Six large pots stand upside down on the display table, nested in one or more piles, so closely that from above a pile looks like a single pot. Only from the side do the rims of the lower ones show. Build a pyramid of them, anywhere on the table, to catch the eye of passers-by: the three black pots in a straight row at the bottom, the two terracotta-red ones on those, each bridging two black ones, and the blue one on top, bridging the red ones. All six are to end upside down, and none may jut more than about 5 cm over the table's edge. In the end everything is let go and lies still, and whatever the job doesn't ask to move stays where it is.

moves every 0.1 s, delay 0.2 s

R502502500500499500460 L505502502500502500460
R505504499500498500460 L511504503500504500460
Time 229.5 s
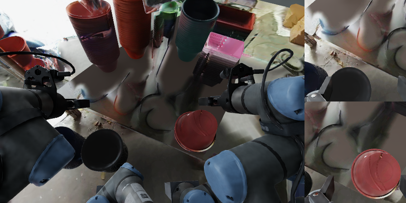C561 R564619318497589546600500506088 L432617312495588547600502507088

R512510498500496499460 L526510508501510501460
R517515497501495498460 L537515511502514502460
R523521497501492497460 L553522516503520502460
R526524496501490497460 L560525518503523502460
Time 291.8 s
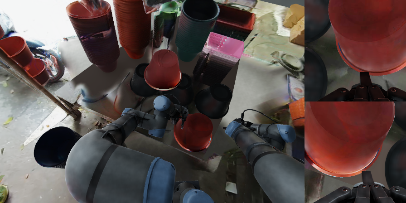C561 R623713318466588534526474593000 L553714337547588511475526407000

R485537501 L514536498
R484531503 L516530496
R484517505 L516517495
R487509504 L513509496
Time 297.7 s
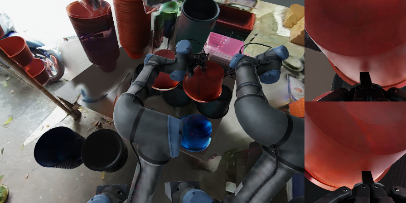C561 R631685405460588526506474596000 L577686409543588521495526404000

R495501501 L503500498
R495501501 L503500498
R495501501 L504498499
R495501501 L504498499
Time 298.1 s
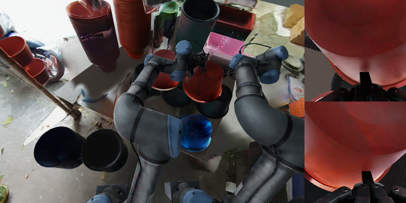C561 R631685405460588526506474596000 L577686409543588521495526404000

R495501501 L504498499
R495501501 L504499498
R495501501 L504499498
R498501501 L500499499
R501501501 L497499499
R505500501 L493498499
R510500500 L490497500
R514496499 L486494501
R515494499 L485491502
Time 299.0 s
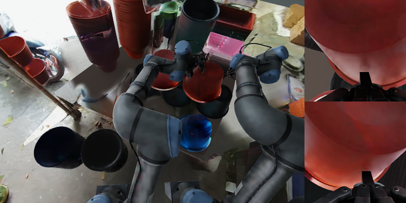C561 R633685406459588526506475597000 L575686408543588521495526404000

R509487493 L488484496
R502484487501500500500 L493481490
R496488471503502500500 L493487477502503500500
R495495459504504499500 L491496468503504500500
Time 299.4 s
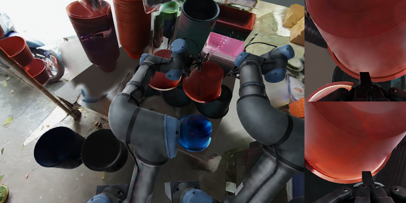C561 R636683404459588525506475597000 L571683408543588521495526404000

R492508442504505499500 L488509455504506499500
R490514434505506499500 L486515449505506499500
R489521428505506500500 L485522444505507499500
R489523429505507500500 L485523445505506499500
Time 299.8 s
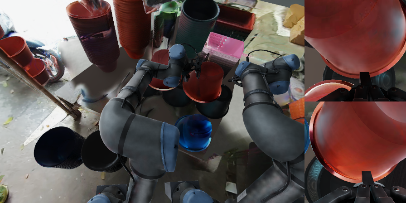C561 R634683388461587531510470595000 L568683395545587522490529405000

R489526429505506499500 L485526445505506499500
R489527430505506499500 L485527446505506499500
R488527430505506499500 L485528446505506499500
R488528430505506499500 L486528447505506499500
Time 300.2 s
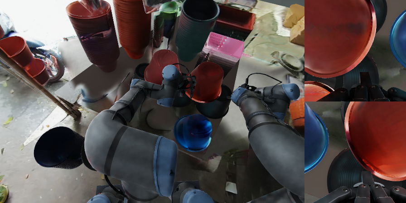C561 R630692361465585539517464592000 L562693374547585523482535408000

R488528430505506499500 L486528447505506499500
R489529431505506499500 L487528448505506498500
R490525440504506499500 L488525454504506498500
R491522448503505499500 L490522461504505499500
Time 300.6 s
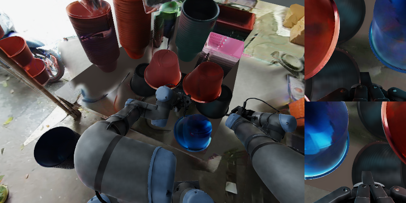C561 R625705332469582548525458587000 L556705352551583525475542412000

R494515466502503499500 L494515474503503499500
R496511478 L496511484
R499505492 L499505493
R499503496 L499503498
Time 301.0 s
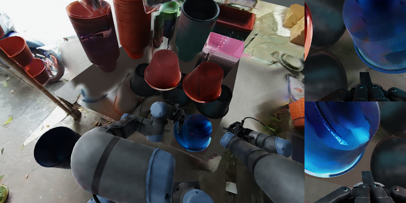C561 R623711318473581552528455585000 L554711341553581526472545415000

hold
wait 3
R499506500 L500505500
R499511500 L501511499
R498525500 L503525498
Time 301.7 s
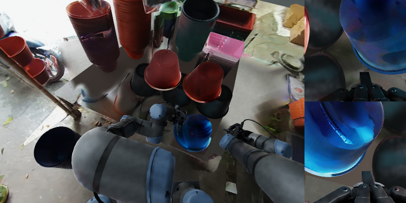C561 R622712317473581552528455585000 L553712340553581526472545415000

R496534500 L504535497
R492542501 L507542496
R490542503 L510542496
R486534504 L514534495
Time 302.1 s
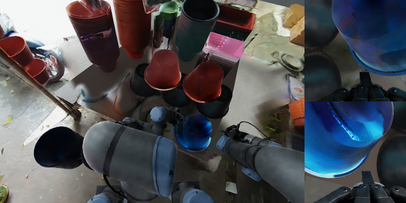C561 R622721317473581552528455585000 L554722340553581526472546416000

R485526505 L515526494
R485513505 L514513494
R488507504 L512507495
R491501503 L509501497
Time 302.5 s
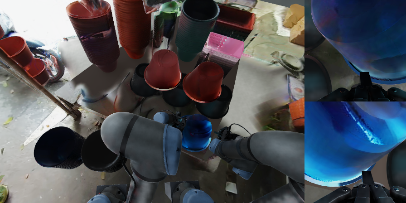C561 R617733318473581552528455585000 L559733338553581526472545415000

R493501502 L507501498
R495501502 L505500499
R496501501 L504500498
R498501501 L502500499
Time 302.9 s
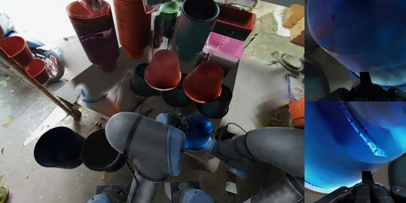C561 R614734319473581552528455585000 L562734337553581526472545415000

R498500500 L502500498
R498500500 L502500498
R498500500 L502500498
R498500500 L502500498
R498500500 L502500498
R498500500 L502500498
R498500500 L502500498
R497495501 L502495498
R497490502 L503490499
R497475504 L502475500
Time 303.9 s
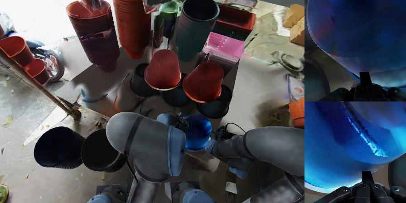C561 R613734320473581552528455585000 L563734337553581526472545415000

R497464504 L502463501
R496445506 L502444503
R496436508 L501435504
R496426510 L501426505
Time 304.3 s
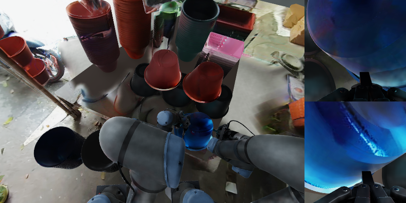C561 R613724320473581552528455585000 L562725338552581526472545415000

R496426510 L501425504
R496424509501499500500 L501424505
R496425509 L502424505500500499500
R496425509501498500500 L502424505
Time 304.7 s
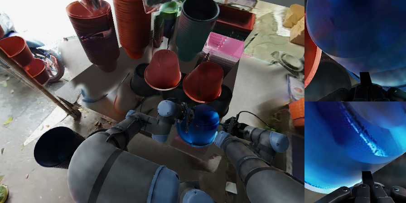C561 R613699323473581552528455585000 L562699340552581526472545415000

R496425509 L501424504
R495425509 L500424504500500500500
R495425509 L501424504
R495425510500498501500 L501425506500499500500
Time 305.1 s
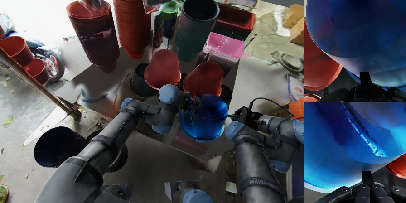C561 R612672326473581552527455585000 L561672343552581526473545415000

R495425511 L500425506
R493426517 L499426511
R492428522501498501500 L497428516500499499500
R491441528501497500500 L497440521500498499500
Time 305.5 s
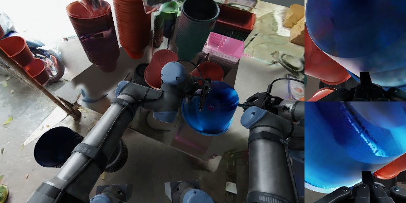C561 R612644330472581551526455585000 L560645346551581527474545415000

R491452531500496500500 L496452523
R492471525 L497471519500498499500
R493481518 L499481513
R495493508 L501492504
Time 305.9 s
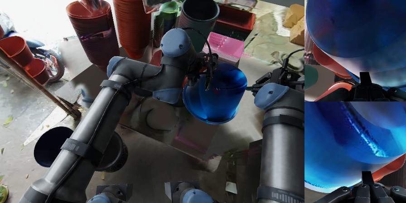C561 R609622341471581551523455586000 L558622355551581529476545414000

R496496505 L502496501
R497499501 L503500497
R497499501 L503500497
R497499501 L503500498
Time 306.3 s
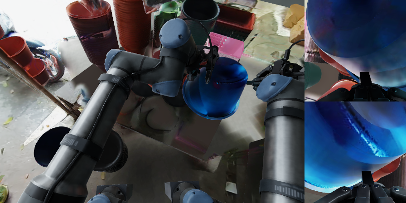C561 R609620342471581551523455586000 L557621357551581529477545414000

R497499501 L503499498
R497499501 L503499498
R497499501 L503499498
R496496506501498501500 L502496502
R495493511 L501493507500500500500
R491488527500497501500 L497487520500498500500
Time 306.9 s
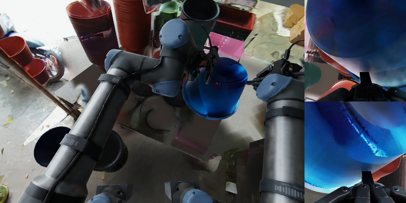C561 R609620343471581551523455586000 L557621357551581529477545414000

R489484538500497501500 L494485529500497500500
R485488557500495501500 L490488545499496499500
R483494566500494501500 L488494553499495499500
R481504574500493500500 L487504560499494499500
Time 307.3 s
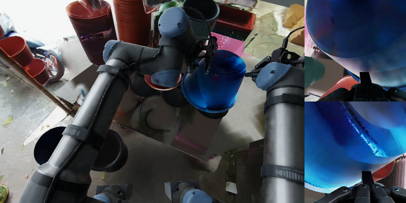C561 R607616353469581550521454587000 L555616365550581531480546413000

R482509573500493500500 L487510559500494499500
R481515573500493500500 L487516559500495500500
R481517572500493501500 L488517559500495500500
R480520572500493501500 L488520559500494500500
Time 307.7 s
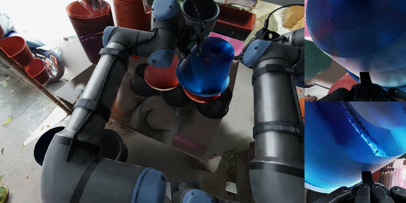C561 R602618379465581547514454588000 L549618387547581534487545412000

R480522571500493501500 L488522558500494499500
R481523564500494501500 L489523552500495499500
R483525557500494501500 L491524546500496499500
R486523540500496500500 L496523532
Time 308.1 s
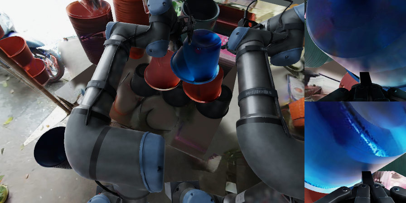C561 R596626408461581544506454589000 L542627412544581539494546411000

R488521528500497500500 L498521522500498500500
R492516513 L501516510
R493513508 L503513504
R494509503 L503509500
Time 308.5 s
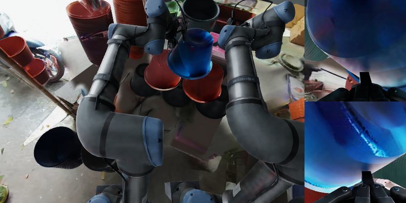C561 R593634419460581543503455589000 L540634422543581540497545411000

R494508502 L504508499
R494504501 L504504499
R494502500 L504502499
R494500500 L504501498
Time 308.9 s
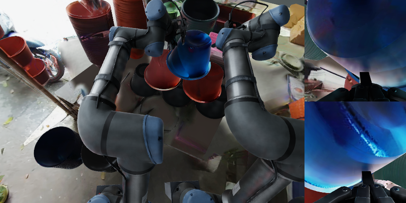C561 R593637420460581543503454589000 L540637422543581540497546411000

R494500501 L504501498
R495499501 L504500498
R495498501 L504499499
R495499501 L504499499
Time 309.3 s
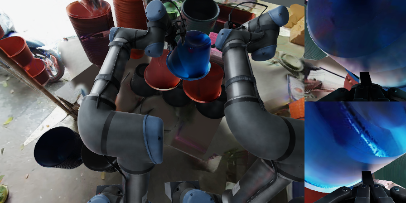C561 R593637420460581543503454589000 L540638422543581540497545411000

R494499501 L504499498
R494500500 L504500498
R494500500 L504500498
R495500501 L504499498
R495498501 L504499498
R495498501 L504499498
R495499500 L504499498
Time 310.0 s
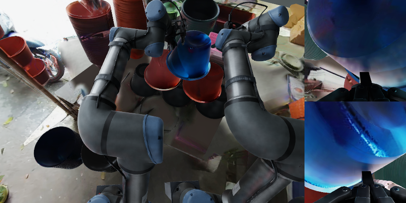C561 R593637420460581543503454589000 L540638422543581540497545411000

R498499500 L501499498
R501499500 L497499498
R506498500 L493499498
R510499500 L490498499
R514496500 L486494500
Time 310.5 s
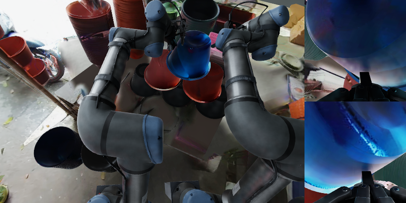C561 R593637420459581543503454589000 L539638422543581540497545411000

R515493500 L485491500
R516481498500500500540 L484479499500500500540
R516471497500500500540 L485468498500500500540
R523456487500500500540 L476453488500500500540
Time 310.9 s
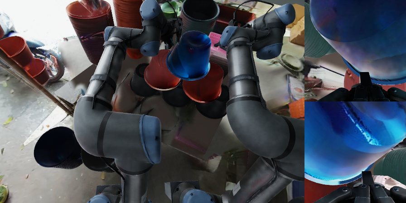C561 R598635420459581543503454589000 L534636422543581540497545411001

R530448479500500500540 L468446479500500500540
R534451468500500500540 L463449470500500500540
R533458464500500500540 L466459466500500500540
R524474470500500500535 L475475472500500500539
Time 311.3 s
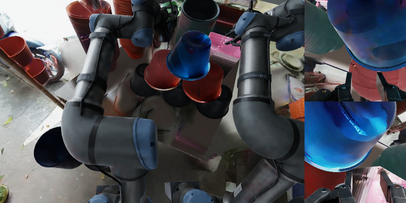C561 R607620415459581542503455589047 L525620417543581539497545411042

R516483479500500500521 L483484480500500500527
R506492490500500500508 L493494491500500500515
R503496495 L496497495
R500497499
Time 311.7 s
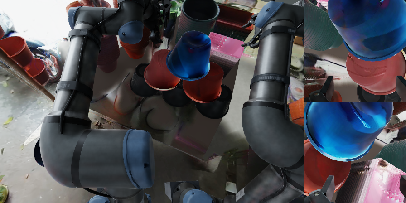C561 R615611405459581542503455589087 L517611408543581539497545411086

R499498499
R499498499
R499498499
R500498500
hold
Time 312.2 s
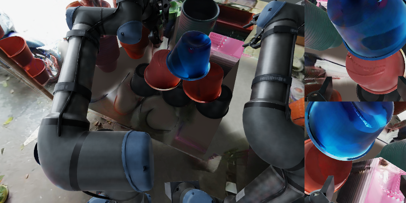C561 R616610404459581542503455589088 L516610408543581539497545411087

hold
hold
hold
hold
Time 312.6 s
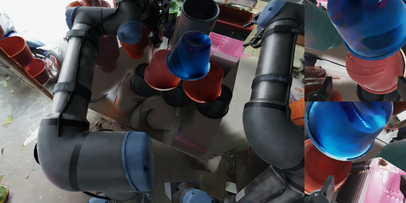C561 R616610404459581542503455589088 L516610408543581539497545411087

hold
hold
hold
hold
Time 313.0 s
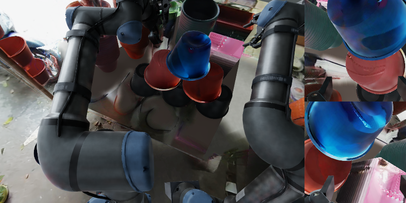C561 R616610404459581542503455589088 L516610408543581540497545411087

hold
hold
hold
hold
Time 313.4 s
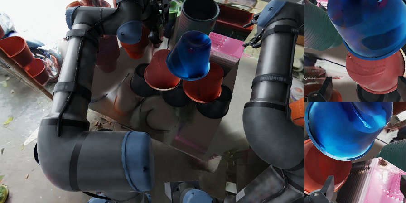C561 R616610404459581542503455589088 L516610408543581540497545411087

hold
hold
hold
hold
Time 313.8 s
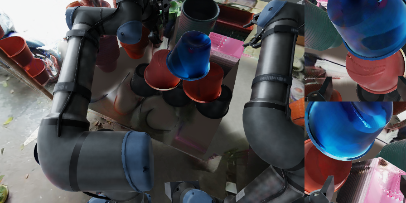C561 R616610404459581542503455589088 L516610408543581540497545411087

done
